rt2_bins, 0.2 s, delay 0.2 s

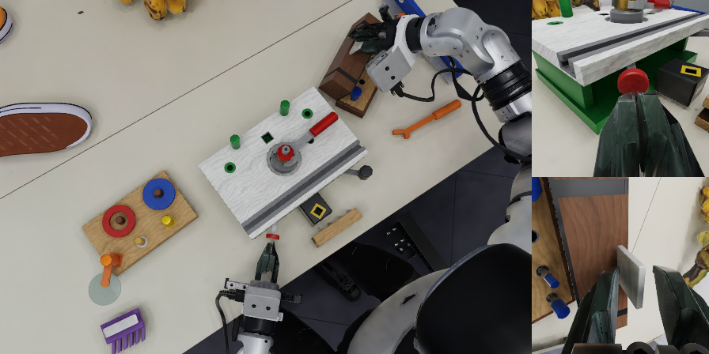R 397 -243 107, 64 31 -71, 64 30 71, 25. L 210 78 56, 70 -71 -10, -71 -70 1, 0. Camera 164 128 771, 20 -15 -97, -59 -81 1

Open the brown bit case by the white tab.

0 131 130 127 126 131 129 179 128 128 128 128 128 128 255
